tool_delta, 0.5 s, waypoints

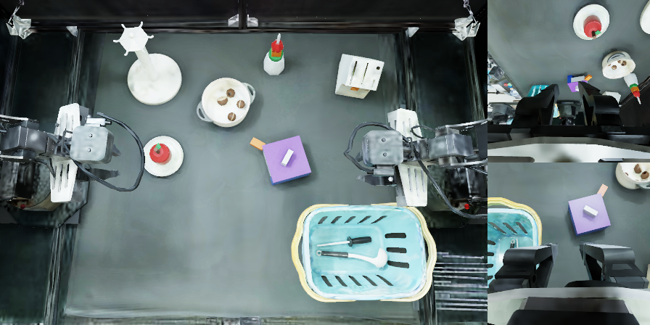R 214 613 119, -51 86 1, -1 -2 100, 24. L -227 600 127, 51 86 0, 0 0 100, 27. Camera 850, 0 98 21, 100 0 0

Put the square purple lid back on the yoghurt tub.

R500500500 L504498507501502500500
